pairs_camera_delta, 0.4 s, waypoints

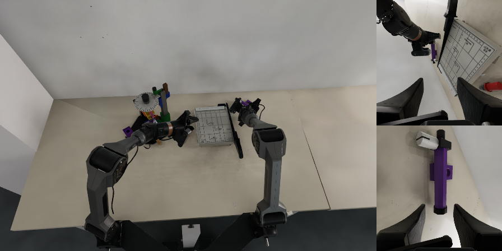R 335 -76 1196, 37 -14 92, 52 -79 -33, 41. L 23 -7 1015, 77 -14 62, -36 70 61, 49. Camera 992, 0 -53 -85

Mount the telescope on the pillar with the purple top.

R: position x=-2 y=-4 z=-2 rotation rx=+0.4 ry=+0.2 rz=-0.6 grip=+1 | L: position x=+4 y=+3 z=-25 rotation rx=-2.8 ry=+7.7 rz=-0.2 grip=-1
